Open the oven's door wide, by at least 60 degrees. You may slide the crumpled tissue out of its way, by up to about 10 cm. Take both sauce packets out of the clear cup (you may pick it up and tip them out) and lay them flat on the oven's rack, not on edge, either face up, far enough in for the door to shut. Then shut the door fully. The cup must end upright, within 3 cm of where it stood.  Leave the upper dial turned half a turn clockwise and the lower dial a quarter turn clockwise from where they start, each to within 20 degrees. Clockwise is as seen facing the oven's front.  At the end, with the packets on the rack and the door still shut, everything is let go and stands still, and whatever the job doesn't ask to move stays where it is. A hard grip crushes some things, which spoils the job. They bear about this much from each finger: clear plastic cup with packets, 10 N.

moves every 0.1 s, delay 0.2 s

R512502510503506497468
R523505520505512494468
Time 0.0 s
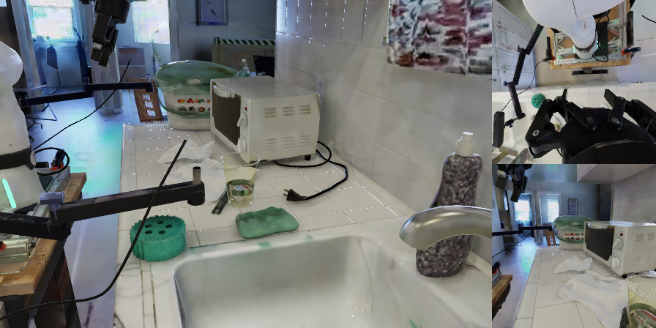C521 R407535503473591469484528595088e315460483

R524505521506513494471
R529506525507517493481
R533507529508519492491
R529506525507517493500
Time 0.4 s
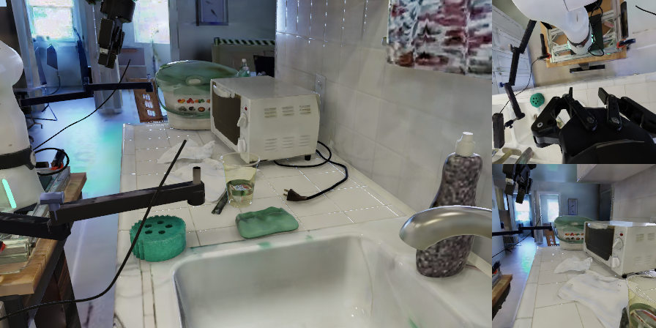C521 R412536507476593474493525597060e317459484

R531506527508518492500
R533507530508520492500
R527505526507517493500
R529506528507518493500
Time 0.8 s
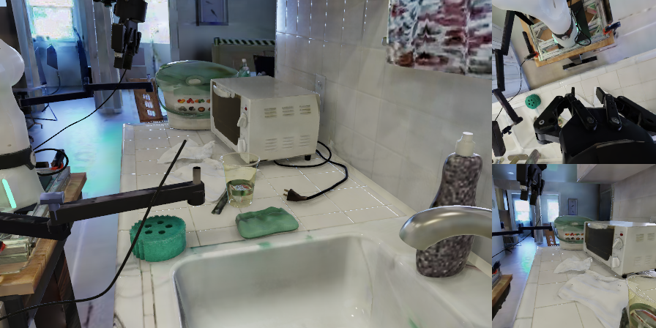C521 R421538514480597485510518598055e322457486

R533506530508519492500
R528505526507517493500
R530506527507518492500
R533507529508519492500
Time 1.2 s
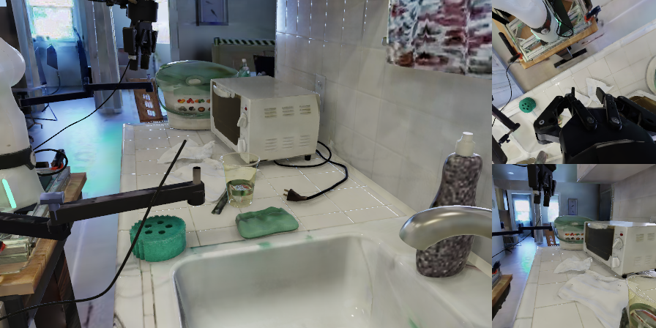C521 R430539522486599495527509596055e326456488

R527506525506516493500
R529506526507518493500
R533507528508520492500
R528505524507517493500
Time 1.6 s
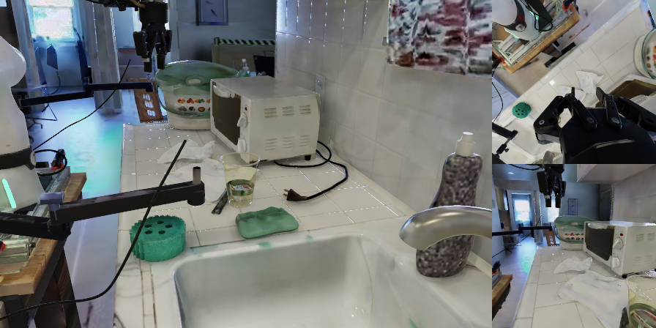C521 R438541529494600503542500591055e329455490

R530506526508518493500
R532507528508519492500
R527506524507516493500
R529507526508518493500
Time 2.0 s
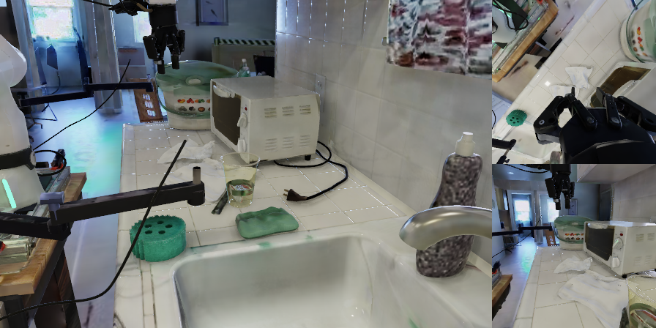C521 R447542536503599510556490583055e333454491

R532507528509519492500
R527506523507517493500
R529508525508518493500
R532508527509519492500
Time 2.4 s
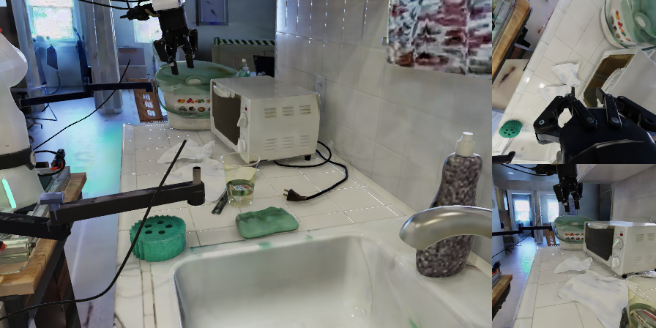C521 R456544543514598516567479572055e337453493

R527507523508516494500
R527508523508517494500
R527507522508517494500
R528505522508517494500
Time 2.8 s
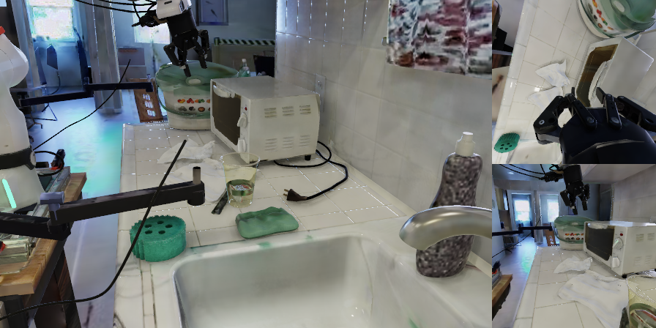C521 R464545550524595519575469559055e341452495

R520504517505512496500
R518504514504510496500
R517503511503509496500
R516503510503509496500
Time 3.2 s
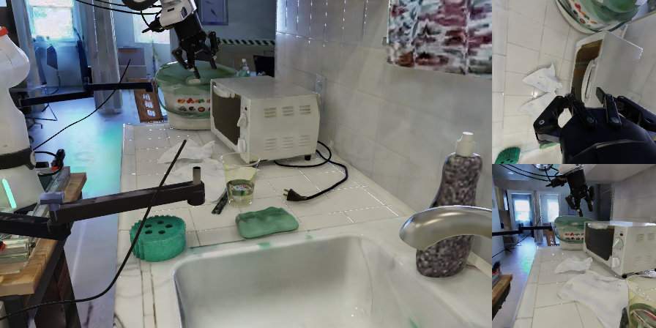C521 R471547556532592522580461546055e346452497

R515503508503508497500
R513503507502507497500
R512502506502507497500
R511502506501507497500
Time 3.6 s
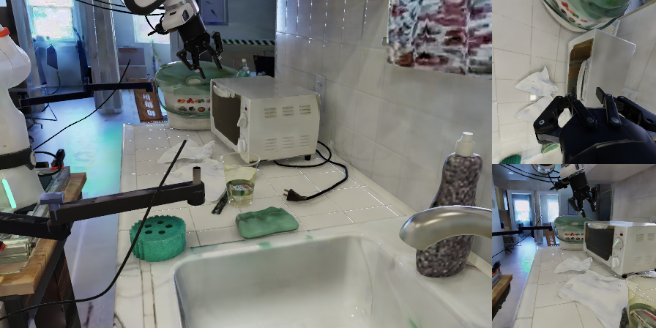C521 R475547559537590523581457539055e349452498

R511502506501506497500
R510502505501505498500
R507502503501504499500
R506501501501503499500
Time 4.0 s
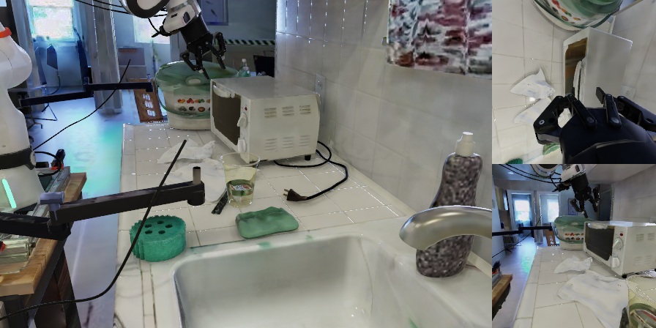C521 R477548561540589522582454535055e352452499

R504501500
R503500500
R502500500
R502500500
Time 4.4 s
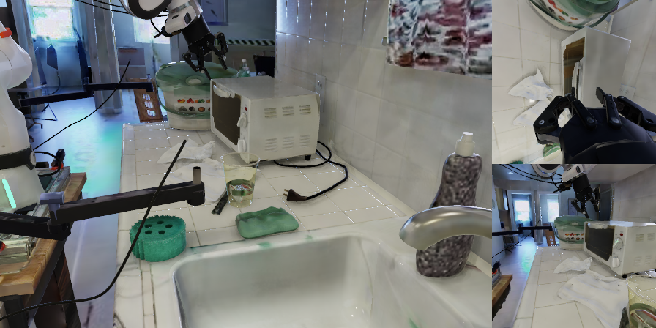C521 R478548562541589522582454533055e353452499

hold
hold
hold
hold
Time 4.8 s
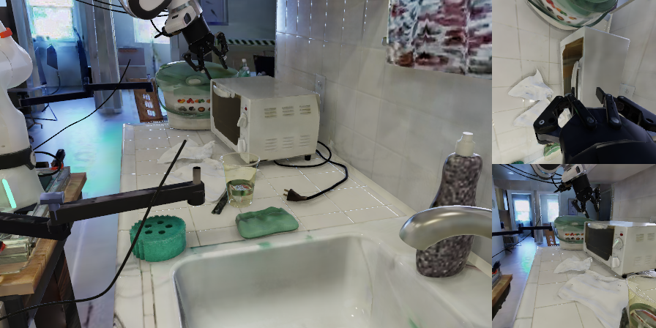C521 R479548562542588522582453532055e353452500

hold
hold
R510504500499500502500
R521508500498499505500
R526512501498499506500
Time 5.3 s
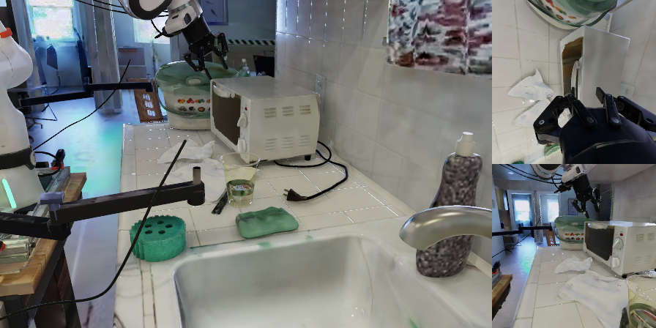C521 R479548562542588522582453532055e354453500

R527515502498499508500
R520518503498499508500
R512518504499499507500
R505518503499499507500
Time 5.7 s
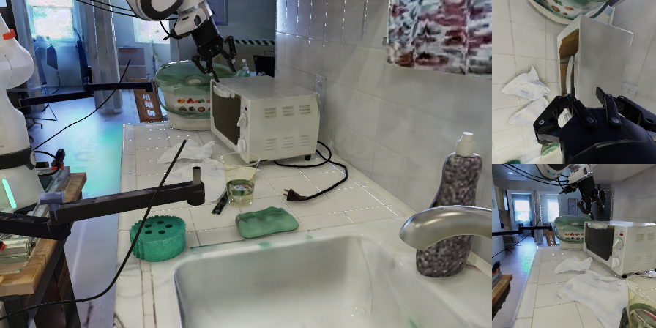C521 R485551561539590520584456533055e361453499

R500518502498500506500
R492513498499500502500
R484508495501500498500
R472507490502500494500
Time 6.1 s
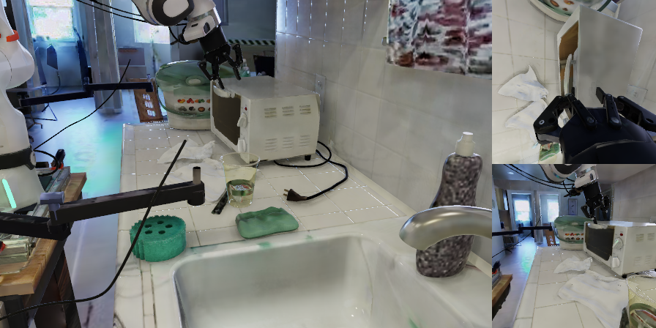C521 R488556562535591520585460534055e369454498

R460509484503500491500
R449512478503499490500
R442514473502499489500
R451512475500499492500
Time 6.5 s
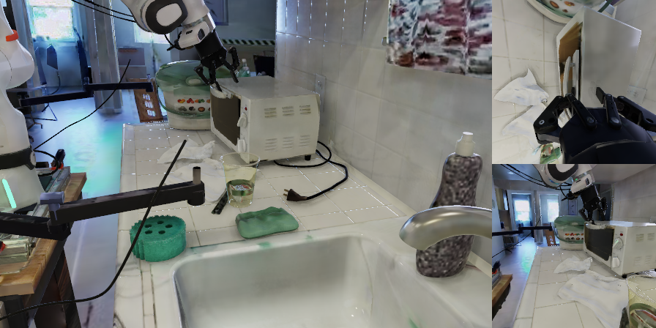C521 R485558562541588524583453531055e366454499

R453515474499499494500
R456516474499499494500
R466512478499499496500
R465517478
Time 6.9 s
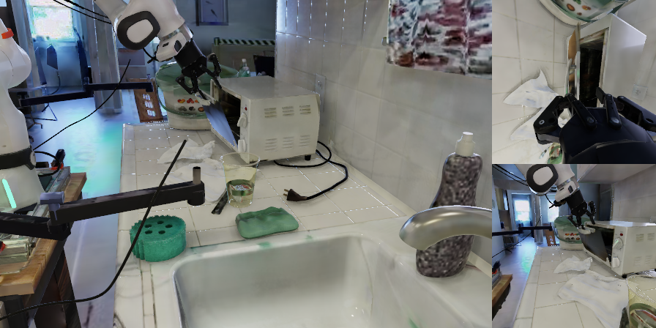C521 R473563558547584526579446530055e356453499

R464520478
R471515482
R469520482498499501500
R468524482497499503500
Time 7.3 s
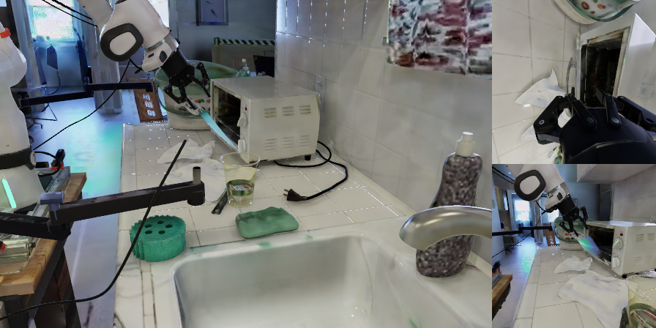C521 R465569554549583526578445529055e353452498

R474518484497499503500
R473522484497498505500
R472525484496498507500
R476521487497498506500
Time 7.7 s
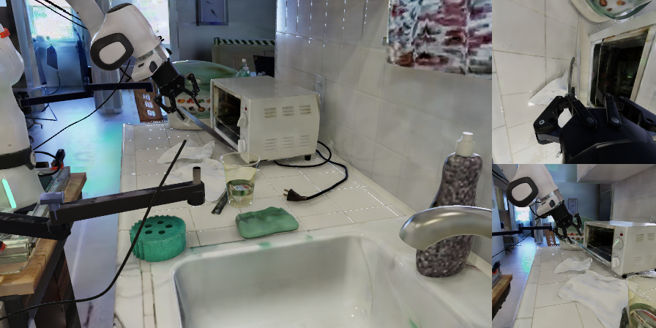C521 R458576551547585524580448530055e353452498

R477524489496498507500
R479524491497499508500
R481525492497499508500
R484523492497499508500
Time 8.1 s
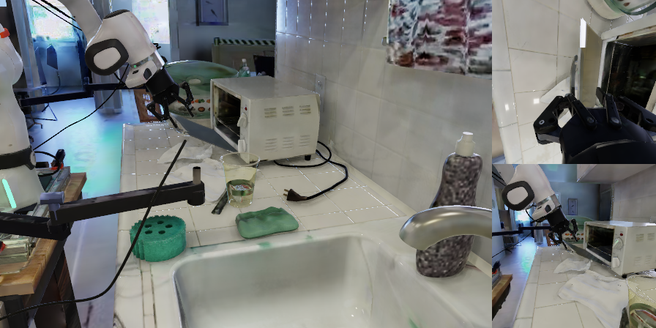C521 R452583548542588522582453532055e353452498

R486520493497499508500
R487517493497499508500
R489513494497499508500
R490511495497499508500
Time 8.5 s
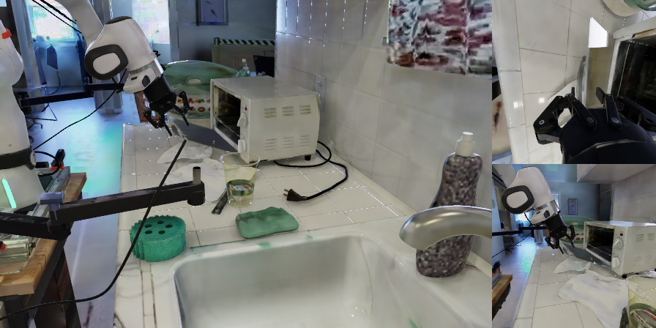C521 R449589547537591520585458533055e356453499

R492510496497499507500
R492510497497500507500
R492510497497500507500
R492509497498500506500
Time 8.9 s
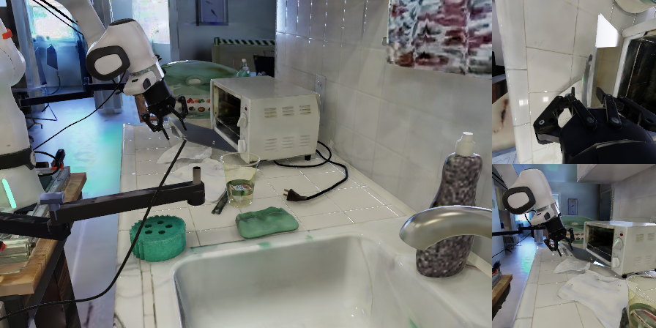C521 R447591545532593518586463534055e357453499

R493507498498500505500
R494505498499500505500
R494504498499500504500
R495503498499500504500
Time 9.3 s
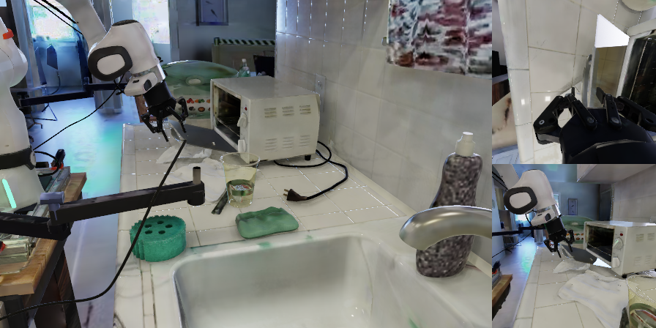C521 R446593545530594517587466535055e358453500

R495503498499500503500
R496502498
R497501499
R498501499
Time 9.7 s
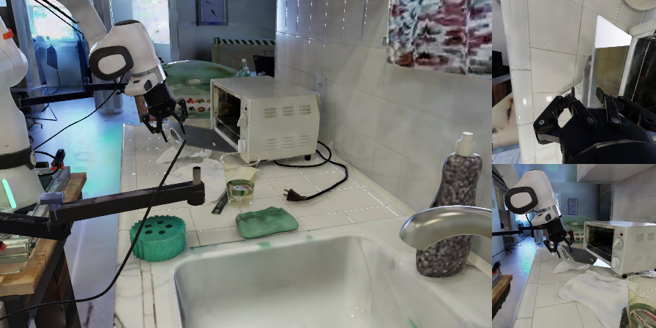C521 R445594545528595517588468535055e358453500

R498500499
R498500499
R498500499
R498500499
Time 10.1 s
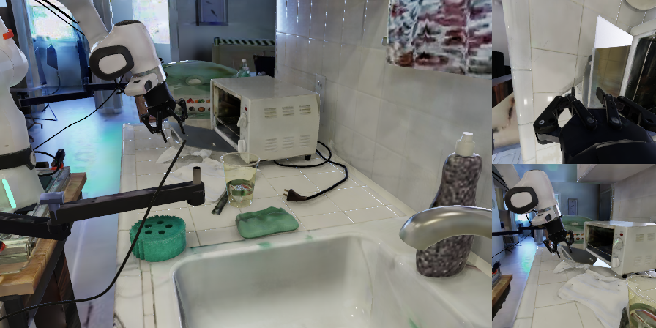C521 R445594545527595516588469535055e358453500

R498500499
R498500499
hold
hold
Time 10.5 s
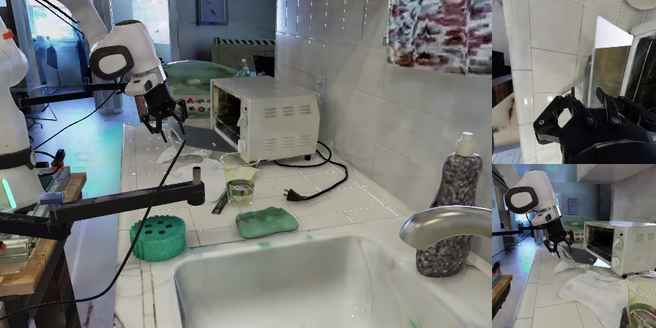C521 R445594545527595516588469535055e358453500

hold
hold
hold
hold
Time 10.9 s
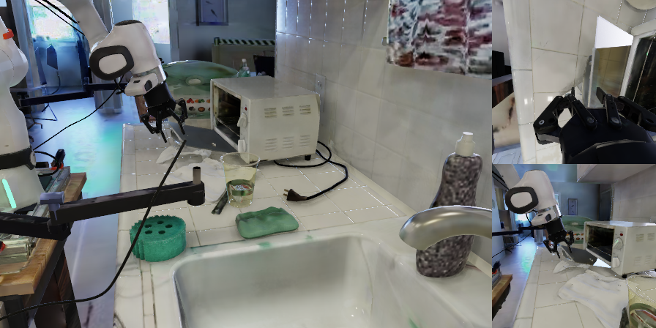C521 R445594545527595516588469535055e358453500

hold
hold
hold
hold
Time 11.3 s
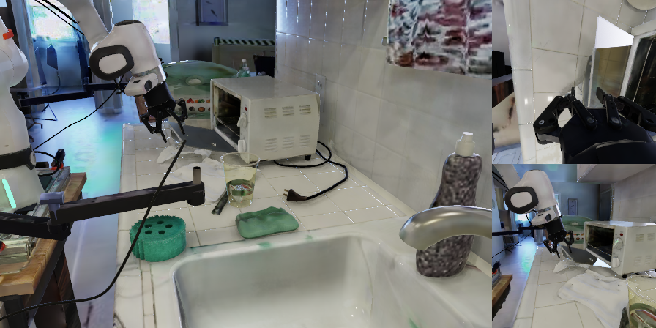C521 R445594545527595516588469535055e357453500

R501480496
R503461493499500501500
R511456482497499501500
R521455474496499500500
R526462472495497500500
R530472466494496500500
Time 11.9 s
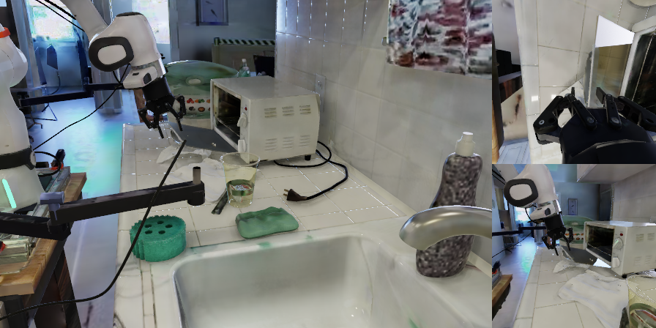C521 R444588541523596513590474534055e350452498

R534479463494496501500
R537483461494496502500
R531487474496496501500
R532487474496495502500
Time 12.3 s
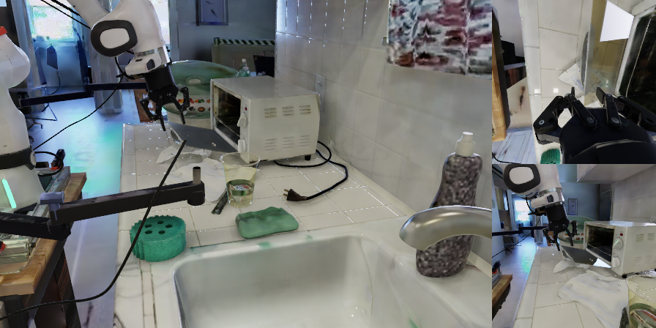C521 R448581530521598506591478536055e343453497

R533488473495495502500
R537487467495495503500
R533490476497495502500
R535491475497495502500
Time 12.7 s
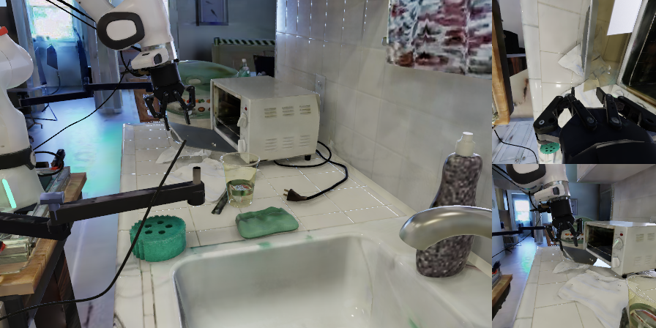C521 R453578520518598499591483538055e344452498

R536492473496495503500
R539491467495495503500
R535493477497495502500
R537493475497495502500
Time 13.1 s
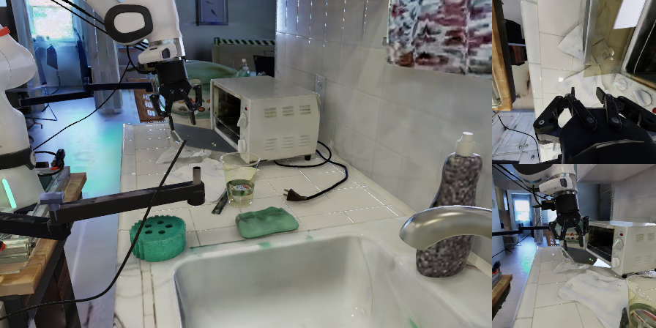C521 R458576510516598492591489539055e347452498

R538494473496495502500
R540493466495495502500
R544494462494495501500
R545495461493495501500
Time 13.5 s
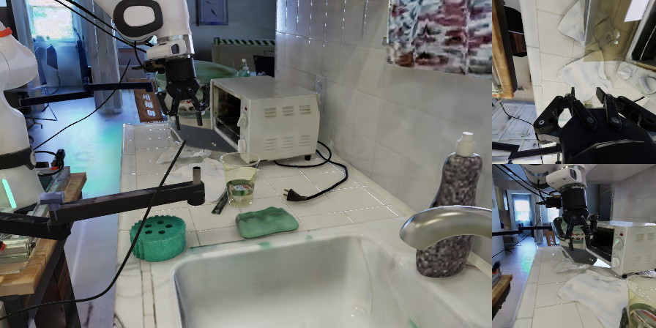C521 R464573501513598486591494541055e352452497

R546497462493496500500
R546499463493497499500
R547501464492497497500
R547502463492497497500
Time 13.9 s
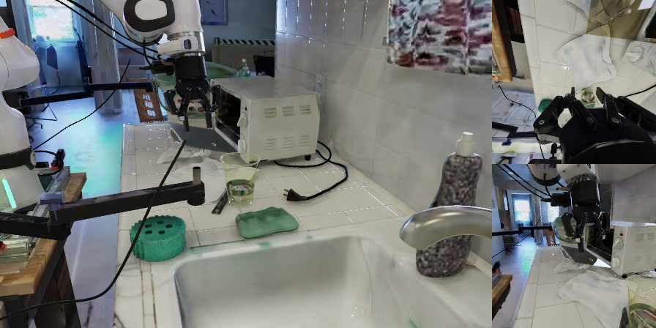C521 R471571488513596476590499544055e358452495

R548504464491497495500
R549505464491498494500
R548507467492498494500
R541508477495498495500
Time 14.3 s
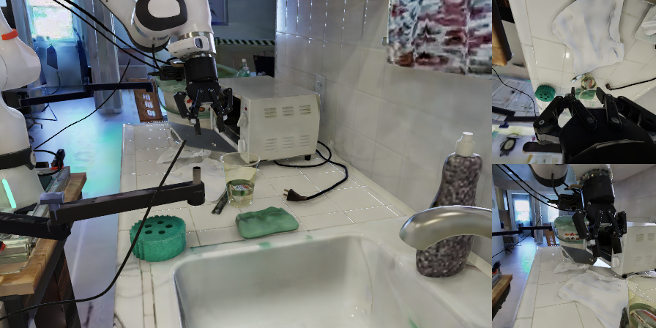C521 R480570475517592464589502545055e365453492

R538509481497497495500
R535508484498497495500
R533508486498497495500
R531508488499497496500
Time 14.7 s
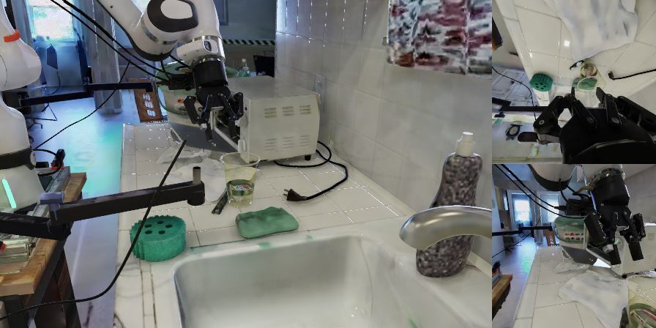C521 R487570466520587454589503545055e372454489

R529509491500497497500
R527509493501497497500
R525509494501497497500
R524509494501497498500
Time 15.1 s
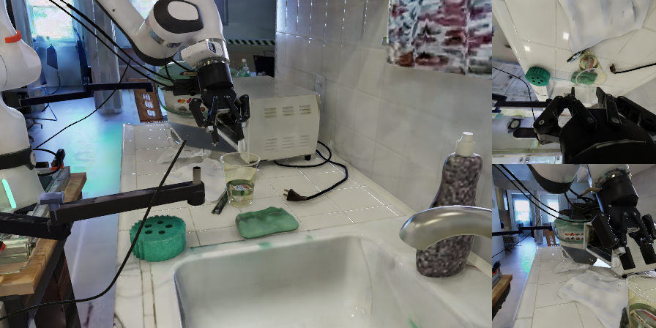C521 R491570462523583450589502545055e375455487

R523509495501497498500
R523509495501497498500
R520510497502497499500
R518510499503497499500
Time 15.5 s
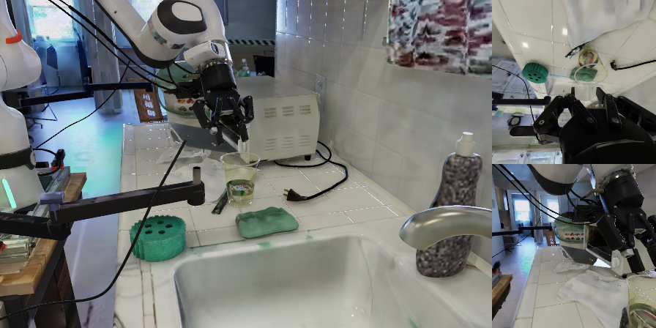C521 R493570459525581447589502545055e376456486

R516510501504497499500
R516509502504497499500
R516509503504497500500
R516509503504497500500
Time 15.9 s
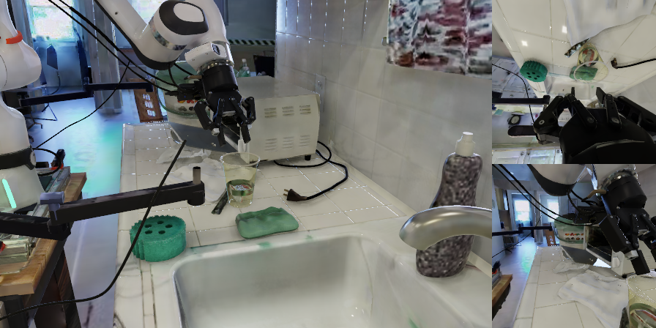C521 R494570458526580446589502545055e378456486

R514509502503497500500
R510508501503497500500
R506505500
R502501500
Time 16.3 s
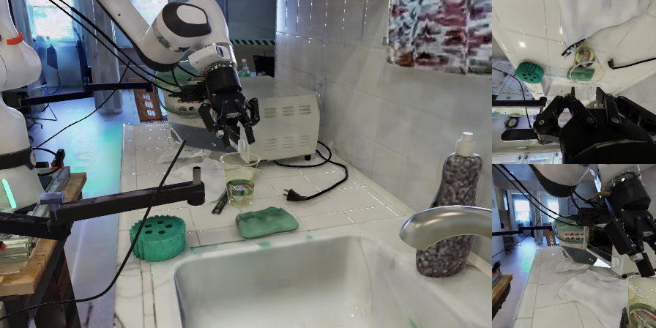C521 R497571459527581449589500546055e380457485

R500498500
R498496500
R497497501
R497497501
